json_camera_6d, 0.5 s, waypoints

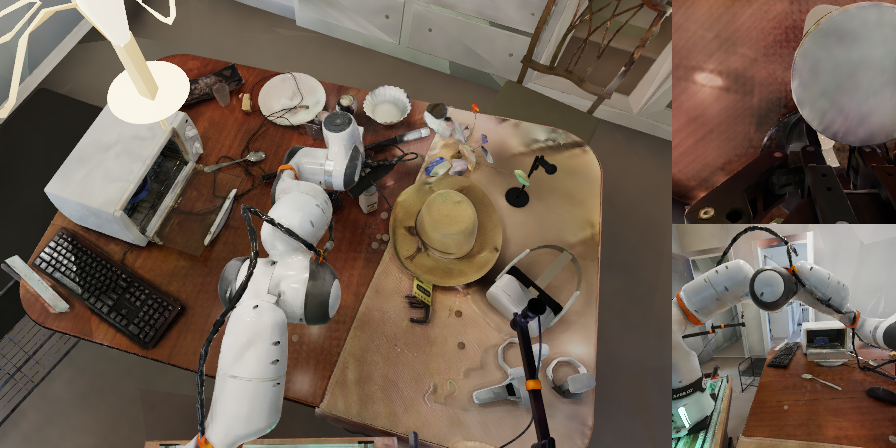R 64 -111 1421, 18 37 91, -80 59 -8, 19. Camera 1251, -1 -45 -89
{"arm": {"position": [0.064, -0.111, 1.421], "rotation": [0.570, 0.716, -0.403, -0.801, 0.593, -0.079], "gripper": 0.019}}

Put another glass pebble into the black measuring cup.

{"arm": {"position": [0.063, -0.121, 1.416], "rotation": [0.576, 0.716, -0.395, -0.794, 0.604, -0.062], "gripper": 0.000}}
